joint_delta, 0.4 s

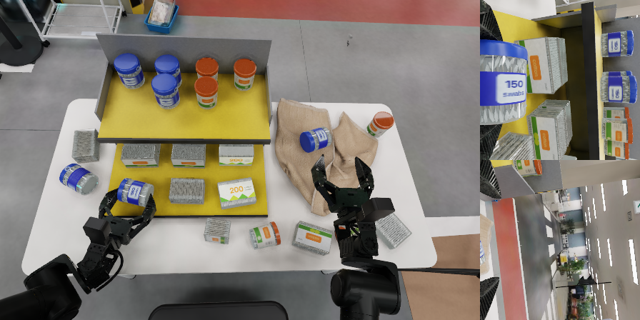R joints 18 -2 -13 -120 -16 8 9, 503 -311 210, 100 0 0, 0 -99 -15, 95. L joints -26 61 -85 -93 50 -38 34, 457 245 44, 94 -23 -25, -24 -97 -2, 85. Camera 149 -2 866, 44 -6 -89, -2 -100 6

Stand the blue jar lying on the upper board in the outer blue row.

L499496501507504500494510
